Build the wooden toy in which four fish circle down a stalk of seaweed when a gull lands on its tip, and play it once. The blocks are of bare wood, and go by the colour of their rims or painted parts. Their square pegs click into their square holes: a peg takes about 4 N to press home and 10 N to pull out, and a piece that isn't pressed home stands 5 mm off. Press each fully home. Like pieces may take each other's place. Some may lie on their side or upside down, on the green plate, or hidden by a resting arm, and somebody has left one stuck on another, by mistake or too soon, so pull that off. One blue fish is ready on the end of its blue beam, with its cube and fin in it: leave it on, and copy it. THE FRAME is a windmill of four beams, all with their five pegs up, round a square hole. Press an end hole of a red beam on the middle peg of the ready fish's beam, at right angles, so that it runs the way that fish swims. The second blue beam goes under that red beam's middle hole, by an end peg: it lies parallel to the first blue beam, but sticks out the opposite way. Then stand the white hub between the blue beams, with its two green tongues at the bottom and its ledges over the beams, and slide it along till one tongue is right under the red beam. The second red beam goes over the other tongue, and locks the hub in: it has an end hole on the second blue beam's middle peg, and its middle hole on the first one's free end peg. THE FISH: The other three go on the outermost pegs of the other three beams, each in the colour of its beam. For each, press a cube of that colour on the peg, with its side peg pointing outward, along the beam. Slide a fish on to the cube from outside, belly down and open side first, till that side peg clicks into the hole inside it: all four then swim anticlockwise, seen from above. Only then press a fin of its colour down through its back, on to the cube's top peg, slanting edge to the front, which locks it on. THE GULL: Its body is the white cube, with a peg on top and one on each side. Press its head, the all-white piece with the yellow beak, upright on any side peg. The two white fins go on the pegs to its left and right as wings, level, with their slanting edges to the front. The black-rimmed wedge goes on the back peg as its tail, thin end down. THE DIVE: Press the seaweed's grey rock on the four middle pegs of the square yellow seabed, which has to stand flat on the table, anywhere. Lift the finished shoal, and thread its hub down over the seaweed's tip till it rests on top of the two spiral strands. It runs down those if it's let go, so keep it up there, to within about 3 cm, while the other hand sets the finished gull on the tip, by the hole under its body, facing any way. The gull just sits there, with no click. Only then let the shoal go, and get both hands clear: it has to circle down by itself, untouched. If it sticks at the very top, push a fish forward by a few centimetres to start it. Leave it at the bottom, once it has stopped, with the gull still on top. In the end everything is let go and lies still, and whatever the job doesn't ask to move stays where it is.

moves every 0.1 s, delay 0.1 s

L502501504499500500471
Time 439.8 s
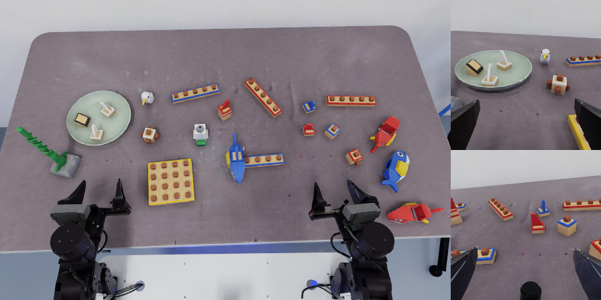C566 R569686316483521596598515514089 L423686314499522598600494503088

L504502507499499499471
L506497516500497498483
L506492523502494497500
L510493528502494496500
L513494531501494496500
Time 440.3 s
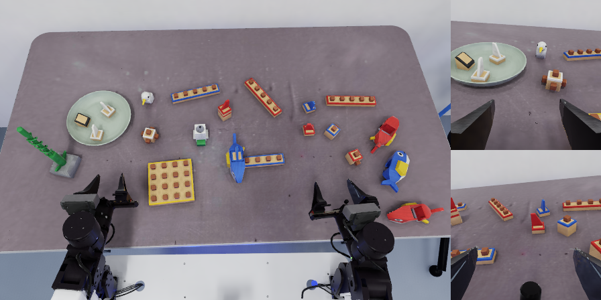C566 R569686316483521596598515514089 L428689320499527596600492504060

L517500535498495496500
L520503539496494496500
L526507547494494497500
L530511552492493498500
L534515558491492499500
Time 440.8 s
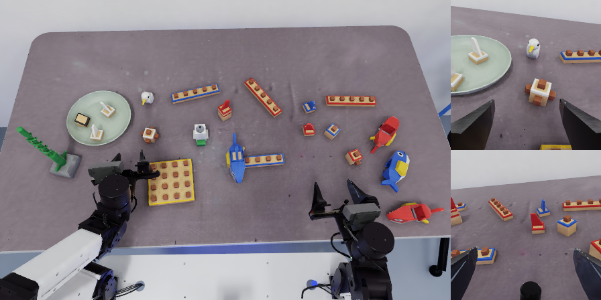C566 R569686316483521596598515514089 L439692338494537593599489511060

L536518561491492500500
L536520562491492503500
L536520561491492504500
L535519560492493505500
L534519557493494506500
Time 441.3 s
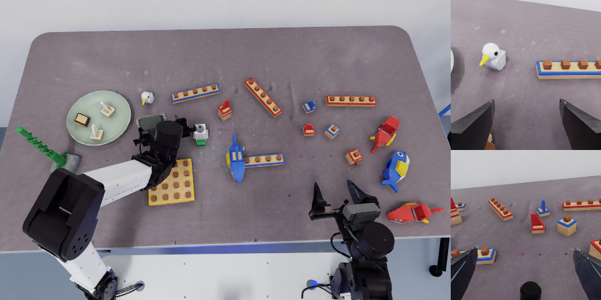C566 R569686316483521596598515514089 L458699369485548586598493521060

L524516542496495506500
L516512529497496504500
L505508514498497503500
L500506504
L497507499
